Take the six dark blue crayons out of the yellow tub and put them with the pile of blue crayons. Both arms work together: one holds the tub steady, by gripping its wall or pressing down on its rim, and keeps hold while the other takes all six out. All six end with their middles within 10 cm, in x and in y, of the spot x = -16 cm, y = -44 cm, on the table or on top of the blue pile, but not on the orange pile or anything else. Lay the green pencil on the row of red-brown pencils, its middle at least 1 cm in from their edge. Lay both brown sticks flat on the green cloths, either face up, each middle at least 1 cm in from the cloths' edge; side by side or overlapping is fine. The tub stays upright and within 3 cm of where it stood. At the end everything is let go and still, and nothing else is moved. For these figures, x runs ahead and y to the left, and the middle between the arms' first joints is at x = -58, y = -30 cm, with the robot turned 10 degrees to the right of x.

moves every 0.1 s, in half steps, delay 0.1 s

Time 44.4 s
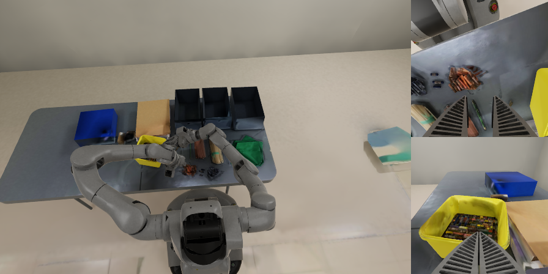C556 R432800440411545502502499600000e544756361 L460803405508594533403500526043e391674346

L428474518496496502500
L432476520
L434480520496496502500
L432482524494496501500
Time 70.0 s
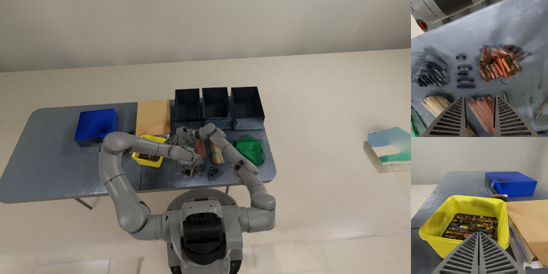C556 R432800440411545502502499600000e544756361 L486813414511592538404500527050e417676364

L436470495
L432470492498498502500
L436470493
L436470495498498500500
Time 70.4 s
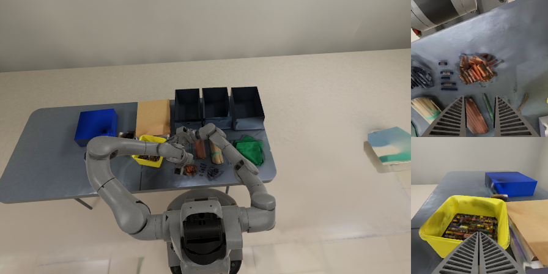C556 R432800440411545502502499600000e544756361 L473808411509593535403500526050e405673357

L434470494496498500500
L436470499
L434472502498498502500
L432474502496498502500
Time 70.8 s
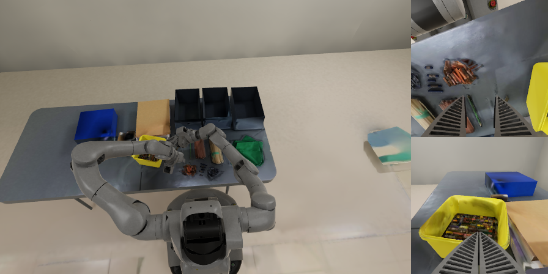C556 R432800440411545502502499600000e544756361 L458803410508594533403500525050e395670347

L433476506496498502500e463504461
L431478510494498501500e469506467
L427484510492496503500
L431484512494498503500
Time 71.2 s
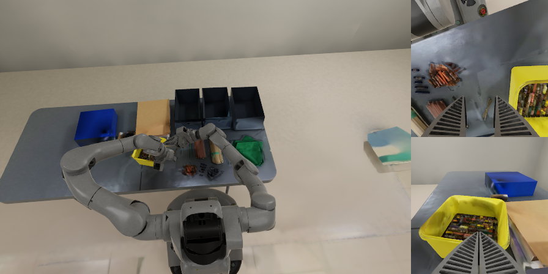C556 R432800440411545502502499600000e544756361 L444799410507596529403500523050e389669340

L433486514492498501500
L428488518490498501500
L430490520492498503500
L432492522490498503500
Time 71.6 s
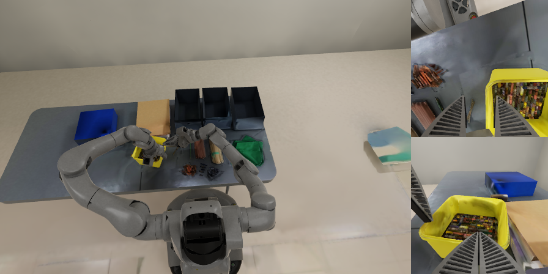C556 R432800440411545502502499600000e544756361 L431797413506597523402501522050e388668338

L432494524488498503500e514508523
L434498522490498505500e516512527
L435508515486498505500
L434502522486498503500
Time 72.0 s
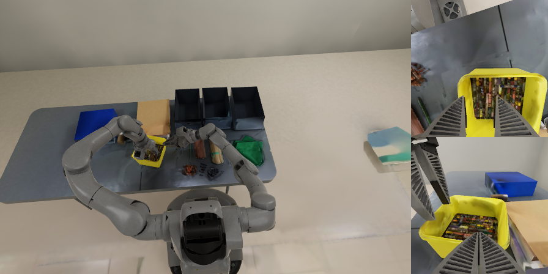C556 R432800440411545502502499600000e544756361 L417795419504599515402500520050e391669342

L436502523488498503500
L444522517488498503500
L450538516490500503500
L459542511490500503500
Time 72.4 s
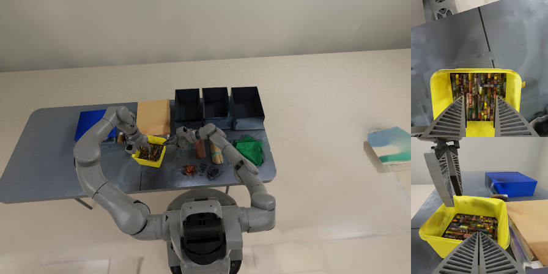C556 R432800440411545502502499600000e544756361 L406796424502600509402500519050e396671350

L482542502494500501500e534512531
L498538500e524506520
L509522511
L507520507
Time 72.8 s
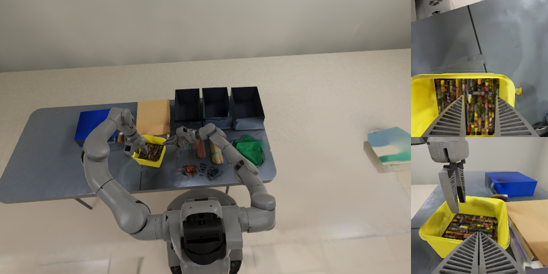C556 R432800440411545502502499600000e544756361 L400805424500600504402499519050e402675356

L504520500
L502516500
L500514500e513498509
L500512500e515498509
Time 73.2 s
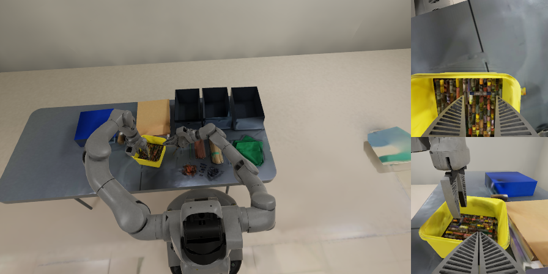C556 R432800440411545502502499600000e544756361 L400810424501600504402500519050e403677357

L509502513
L505506506
L502510502
L502506500
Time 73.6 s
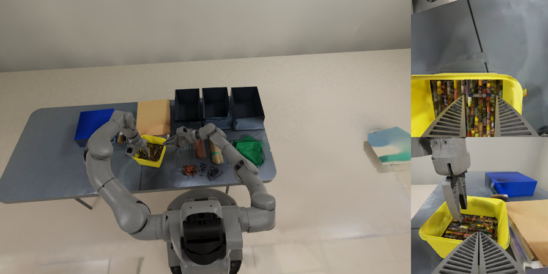C556 R432800440411545502502499600000e544756361 L400811425501600505402500520050e404677358

hold
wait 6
L500510500
L500516500
L500518498
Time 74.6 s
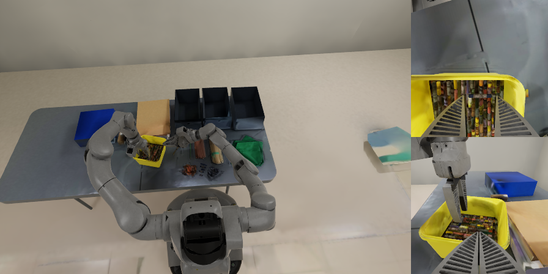C556 R432800440411545502502499600000e544756361 L401812425501600505402500520050e405678359

L500514498
L500512498
L500512498
L500512500
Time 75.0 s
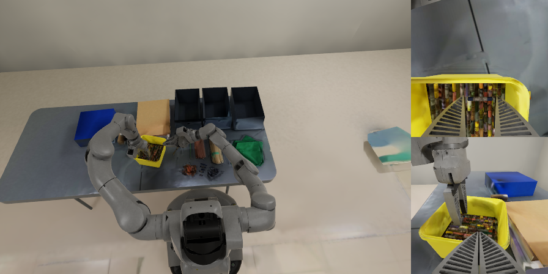C556 R432800440411545502502499600000e544756361 L401816425501600505402500520050e405680359

L500510500e511504507
L500510500
L505500506
L504498504
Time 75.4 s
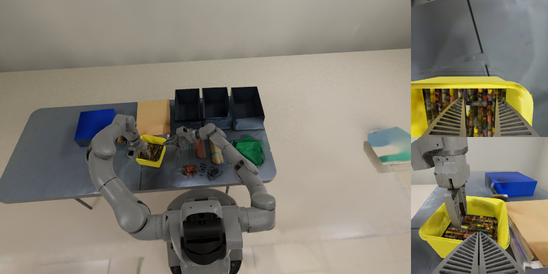C556 R432800440411545502502499600000e544756361 L400818425500600504402499520050e406680360

hold
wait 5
L500500500500498500486
L500500498500498500486
L498498498500500500493
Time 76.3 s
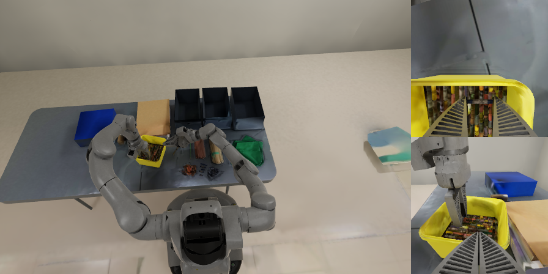C556 R432800440411545502502499600000e544756361 L401818425501600505402500519043e406680360

L500498498500500500493
L498486500500500500493
L498474500
L500446500
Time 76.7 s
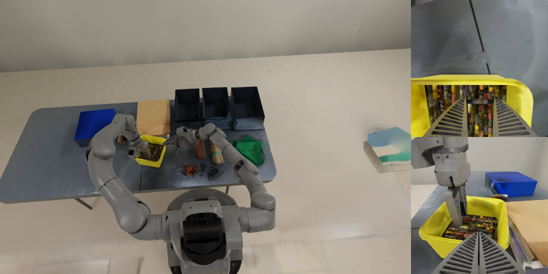C556 R432800440411545502502499600000e544756361 L401816425501600505402500519043e406679360

L500424500
L502410504
L504406504e517448485
L502442504e517466493
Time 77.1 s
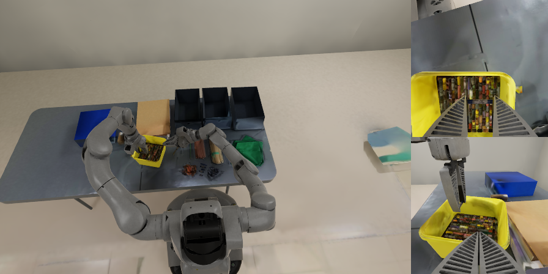C556 R432800440411545502502499600000e544756361 L400802425501600504402500519043e406672357

L503474508
L502494500
hold
hold
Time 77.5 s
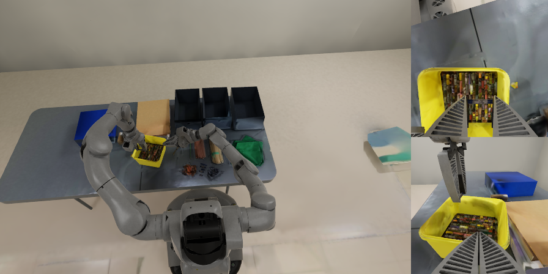C556 R432800440411545502502499600000e544756361 L400797426501600505402500519043e407668356

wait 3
L529500490504500500490
L556500481508502499490
L558496483510502497504
L557496485512502497500
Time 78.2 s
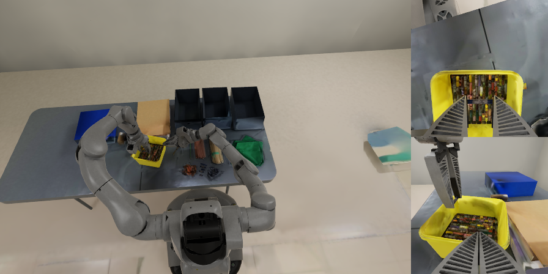C556 R432800440411545502502499600000e544756361 L408797422501600507402500519042e404665352

L564496483514502497490
L559494485512502497490
L559494487512502497504
L564496483512500497500
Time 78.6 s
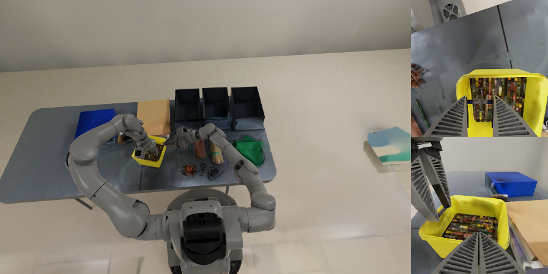C556 R432800440411545502502499600000e544756361 L420797418503599515402500521042e398662345

L562496483510500497490
L561498487510502497490
L565502489512502497504
L561502489510502499500
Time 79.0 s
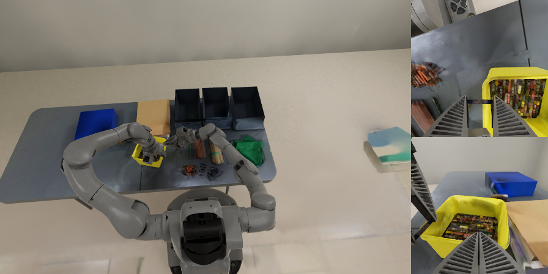C556 R432800440411545502502499600000e544756361 L433797414505597522402500522042e396661342

L565504491508502499490
L571508496508502499490e501514512
L563512493508502499504e501518516
L561520489506500497500
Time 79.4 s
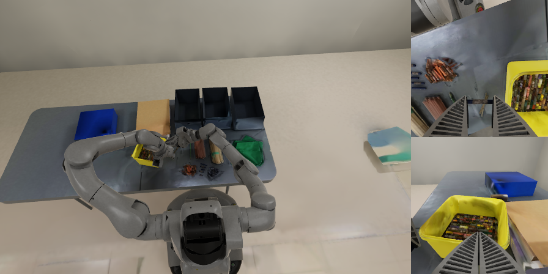C556 R432800440411545502502499600000e544756361 L446797413506596529403499523042e396661343

L569518496506500497490
L562518497
R508486499 L560522499504502500504
R514470497 L566526504
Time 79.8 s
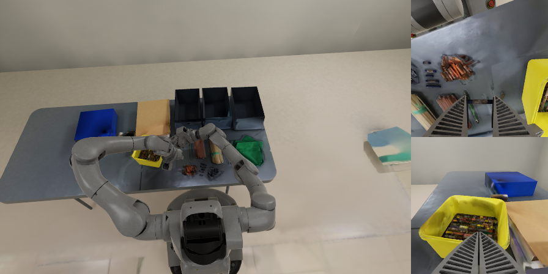C556 R432800440411546502502499600000e545756361 L459800413508594533403500524042e400664349

R514466495 L562526501502502500490
R530468497498504502500 L560526507504502500490e531530539
R546466500498508502500 L563528511504502498504e535536539
R550474500500508502500e559516489 L557530509
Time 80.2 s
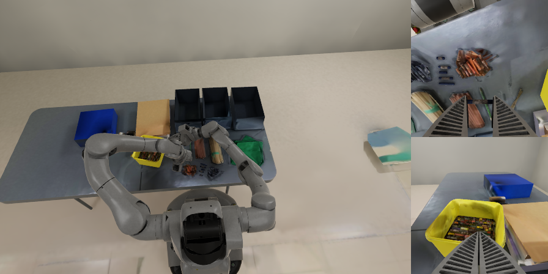C556 R436794440411546503503499600000e549757361 L471804414509593535403500525042e407667355

R556484501500510502500e562518481 L557526511502502500490
R570492506500514500500 L561526511
R570494504498514500500 L559528509502500500504
R568496500498514502500 L559528511504500500500e542538530
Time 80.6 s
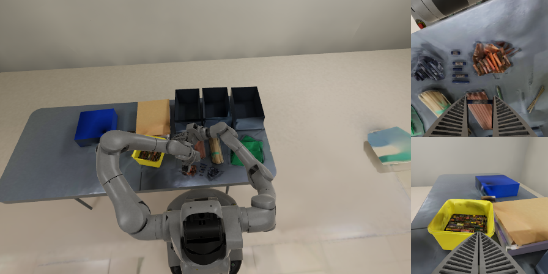C556 R448790442411545511512498599000e561760357 L483809416510593536404500526042e416672362

R570494502500514502500 L561530509504502498490e542542528
R568498500498514502500 L559530509
R566496500498514502500 L549536514502500500504
R568496500500514500500 L539544517
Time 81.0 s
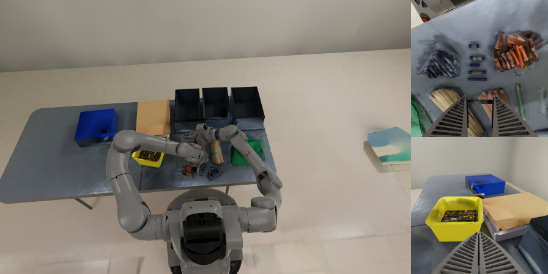C556 R464787444413544522523499597000e573764350 L496815418511592538404500527042e425679368

R566496500500514500500 L533546515502500500490
R566498498498514502514 L523534510
R569498496498514502506 L510528503500502498504
R567498496498514502500 L502524502
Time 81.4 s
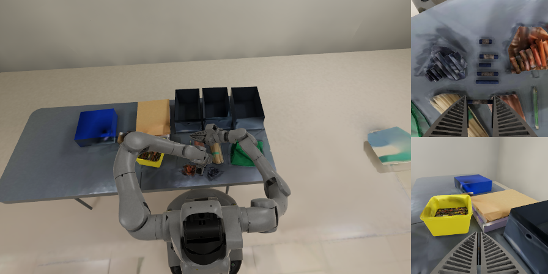C556 R478785446416543531534498594004e581766343 L501822420511592538404500527042e432686371

R565498495498514500500e526512458 L502520504502500500490
R567500494498514500505e524514456 L502516504
R563502491500514502505 L502514504502500500504
R563504489500516502509 L502512504
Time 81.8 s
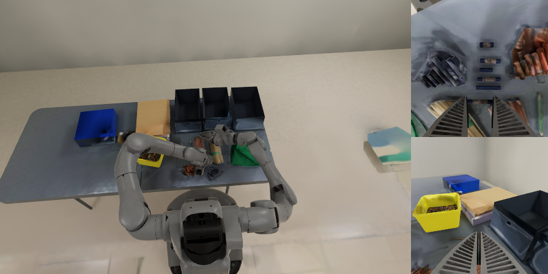C556 R493783447419543541544498590002e587768336 L501826420511592538404500528042e433688371

R565502487498516502508 L502510504500500500490
R561504487498514500505 L502508504
R563504487498514500510 L502506502500500500514e494512501
R565502485498516502510 L502504502500500500510e494512501
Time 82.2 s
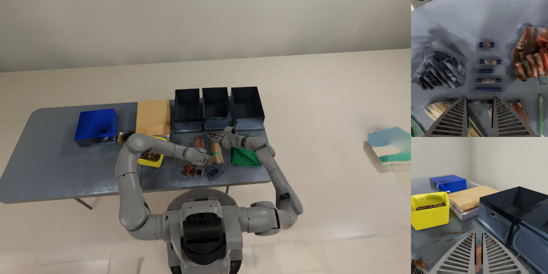C556 R507782447425542551555498583012e592769326 L501828420511592538404500527044e433689371

R561504485498516502506 L498502504502500500506
R560506481498516500513 L498500504
R564504481498516500512
R558506481498516502506
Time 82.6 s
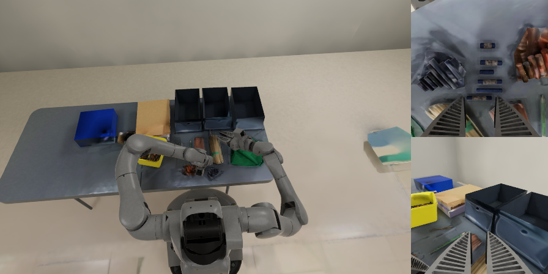C556 R520782446431542559564498577025e595770318 L501828420511592539404500528051e432690372

R558506481498516502513 L496480504
R562504481498516502513 L494462503
R560504483498516502507 L496454504
R560504483500518502513 L485452509498496500500
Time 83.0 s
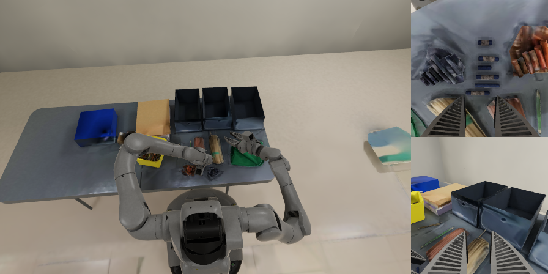C556 R536781444440542568575498566041e596771308 L500824421511591539404500528051e431688371

R562502481500518502512 L477450514496494500500
R558504481498516502507 L474450518498494502500
R560504483498518502513 L466468527496490502500
R564502483500518502513 L457482534492486501500
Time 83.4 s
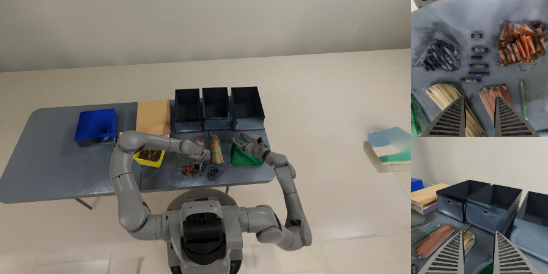C556 R549781442448541575582498557052e596772300 L497816423509592538403500524051e427682369

R560504481500518502507 L455488536492484499500
R560504481500518502514 L457492536494484499464e486504499
R564502481498520502513 L455496536492484501464
R562504481498520502507 L455504532490484501484
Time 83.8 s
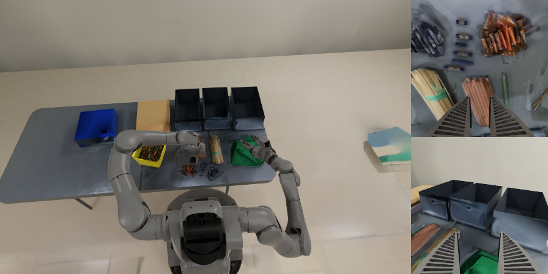C556 R563781440459541582589499545070e593773292 L488813430505594534401500514032e425681368

R560504479500520502513 L459506533492486501500
R564504479500522502512 L463508533492488501500
R562504479500520500507 L465510529492488499500
R562504479500520500514 L476518526496490500500
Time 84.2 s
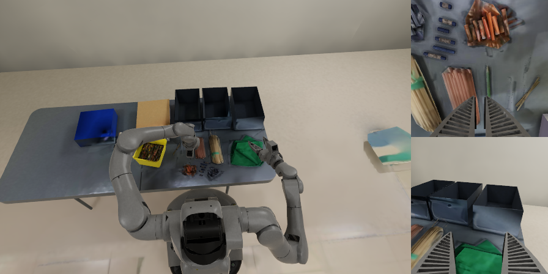C556 R579781436474541587596499529087e588774286 L478814438500596528400499502015e426683369

R566504478500524500513 L484528525496494500500
R562504477500524500507 L488532521
R560504477500522502513 L493532517
R558504479500520502513 L497530514
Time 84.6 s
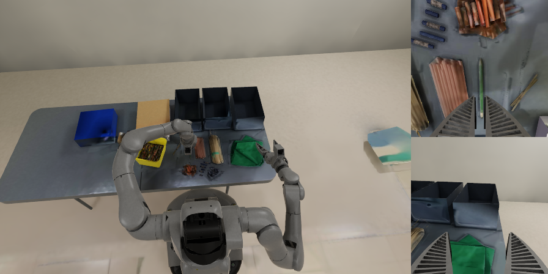C556 R592782432489541591599499513102e583776281 L474819444499597526400500498015e429687370

R548504482500516500507 L499526510
R539502487500514500500 L499522508e506524504
R525500492500508500500 L500514504e500518502
R519498492500506500508 L498508498
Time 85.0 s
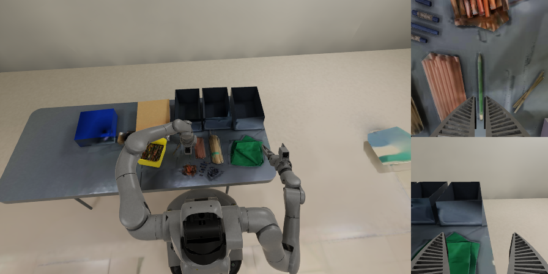C556 R601783429498541591600500502111e579777279 L474823446499597526400500498015e431691371

R521496492500508500508
R521496494500508500505
R516496495
R512494497502504498500
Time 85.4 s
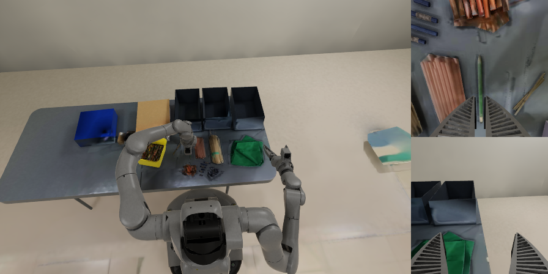C556 R605784428503542591600500497118e578777279 L473824446499597526400500498015e431692372

R510496497
R508496497500504500500
R508496497
R508494499502504500500
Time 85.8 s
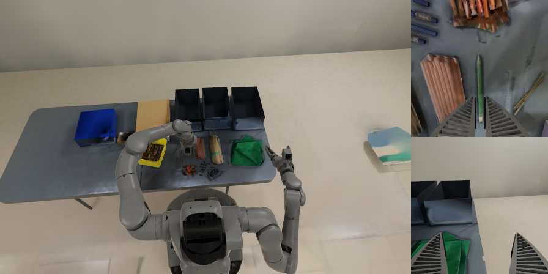C556 R608784427506542591600499494118e577777278 L473824446499597526400500498015e431692372

R504494500
R500492500
R498492500
R498494502
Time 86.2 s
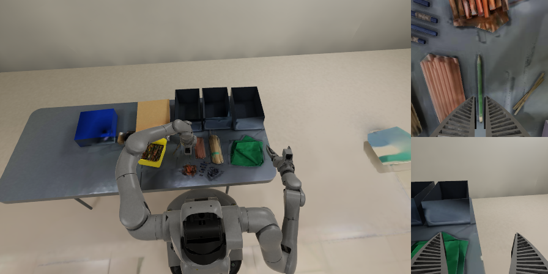C556 R609784427507541591600500493118e576777278 L473824446499597526400500498015e431692372

R500494502
R500494500
R500496500
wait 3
L500506500500496500500
L498510500
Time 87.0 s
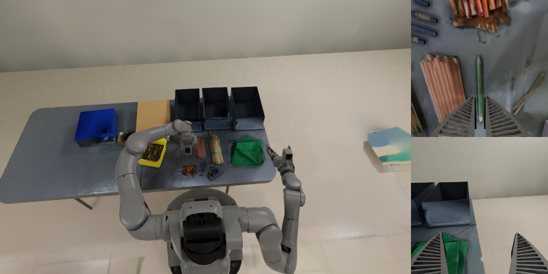C556 R609783427507541591600499493118e576778278 L473824446499597526400500498015e431692372

L502512498
L504512498
L504512500500498500500
L502512500
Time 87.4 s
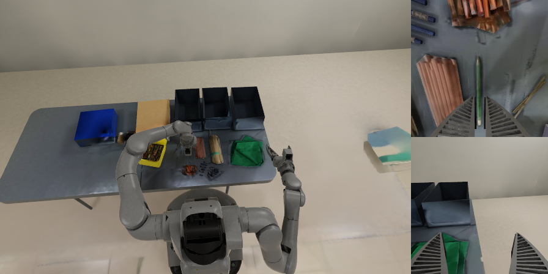C556 R609783427507541591600499493118e576777278 L473826446499597525400499497015e432693372

L502512500
L502510500
L502508500
L502506502
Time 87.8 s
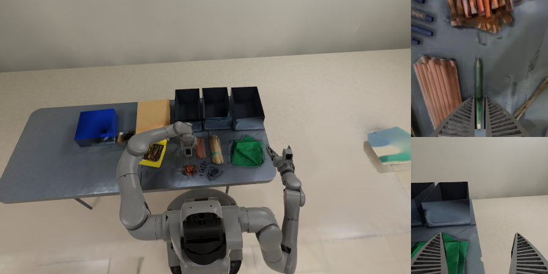C556 R609783427507541591600499493118e576777278 L473828446498597525400499496015e432695372

L502506502
L504504500
L504504500
L502504500
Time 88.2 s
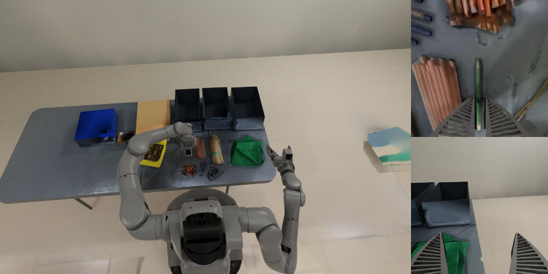C556 R609783427507541591600499493118e576777278 L473829446498597525400499496015e433695372

L502504500
L502504500
L504504500
L504504502
L502504502
hold
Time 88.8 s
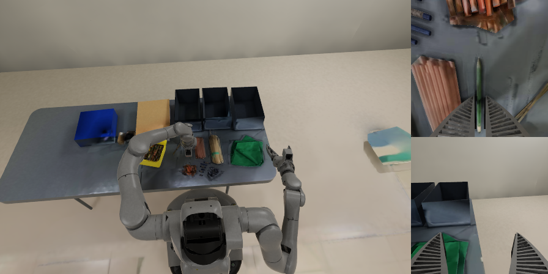C556 R609783427507541591600499493118e576777278 L473829446498597525400499496015e433696372

L502504500
L504504500
L500500500
hold
L500498500
L502496500
hold
L502498500500500500484
L502500500500500500484
L502494500
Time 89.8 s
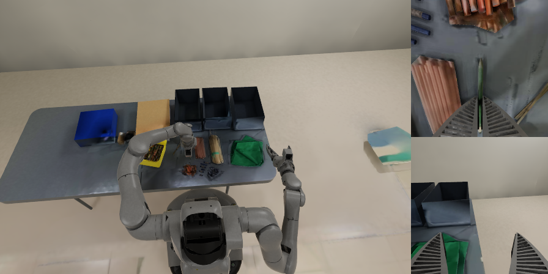C556 R609783427507541591600499493118e576777278 L473829446498597525400499496004e433696372

L502490500
L502480498
L502474498
L502460500
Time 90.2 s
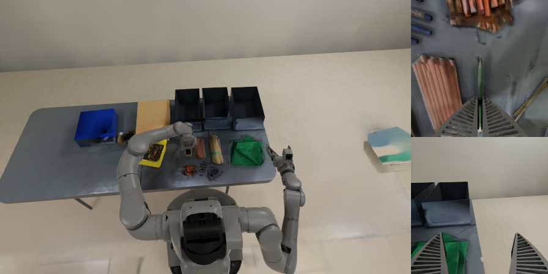C556 R609783427507541591600499493118e576777278 L472827446498597526400499496004e432694372

L502452498
L502468500
L502488500
hold
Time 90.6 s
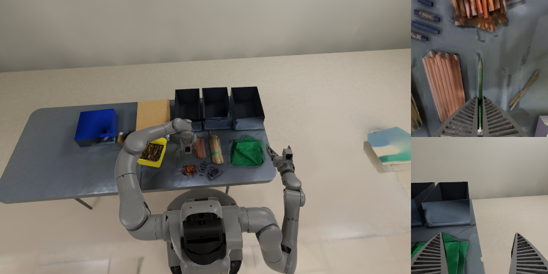C556 R609783427507541591600499493118e576777278 L472820446498597526400499496004e431690371

L502500496
L502500496
hold
hold
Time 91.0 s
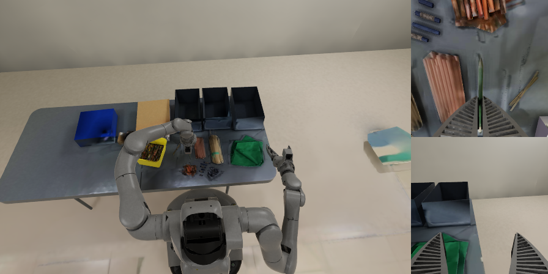C556 R609783427507541591600499493118e576777278 L473820446498597525400499496004e431690371

hold
L522498506500496500496
L543496510500494500496
L557500513500492500496
L557502513500492500496
L555502511502492498496
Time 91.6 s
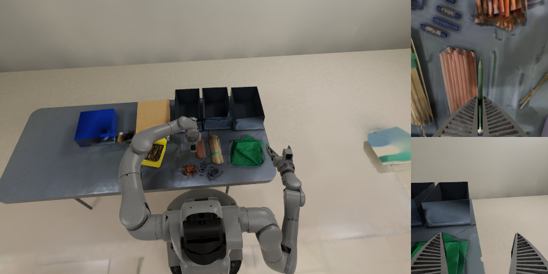C556 R609783427507541591600499493118e576777278 L481819448497597525400499491004e438692372

L551502510502492498496
L530512507
L512520501
L502524500
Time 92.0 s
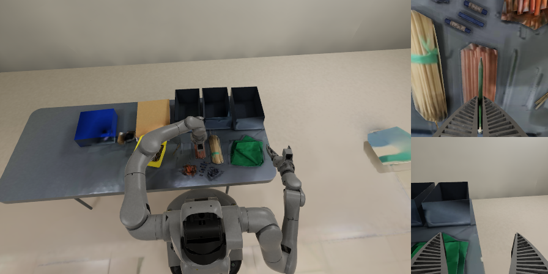C556 R609783427507541591600499493118e576777278 L489820449497597526401500487004e445694372

L498524502
L498522502
L498518502
L500510504500500502515
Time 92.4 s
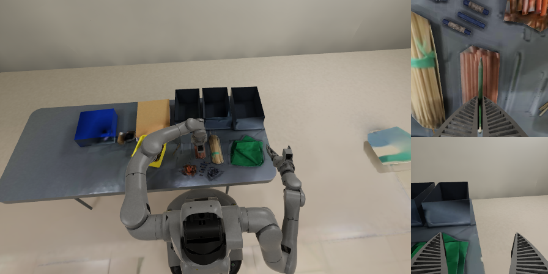C556 R609783427507541591600499493118e576777278 L489823449497597525401500487004e446697372

L498506504500500502515
L500504500500502500512e496508502
L498504500
L494506498
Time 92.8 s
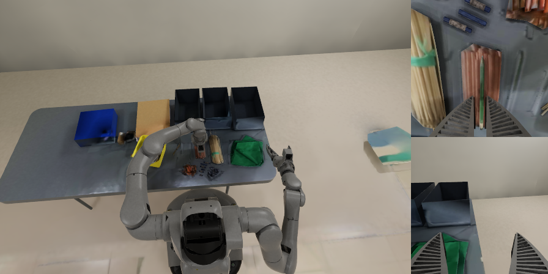C556 R609783427507541591600499493118e576777278 L489824450497597526401500487018e447698373

L496506498
hold
L498478500
L496452502
